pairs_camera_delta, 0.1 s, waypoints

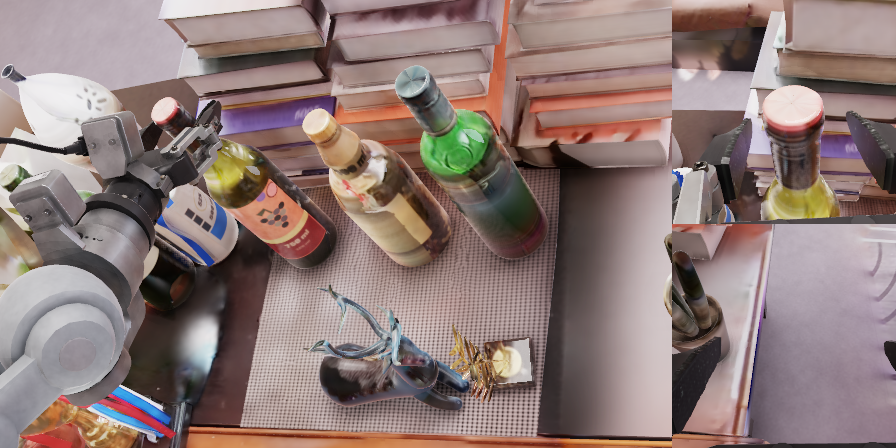R 384 77 643, 37 -43 82, 87 -13 -47, 100. L -148 -108 895, 21 -61 76, 90 -18 -40, 61. Camera 859, -45 -43 -78

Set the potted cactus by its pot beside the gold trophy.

L: position x=+1 y=-1 z=-2 rotation rx=+0.4 ry=+0.3 rz=+0.1 grip=+3
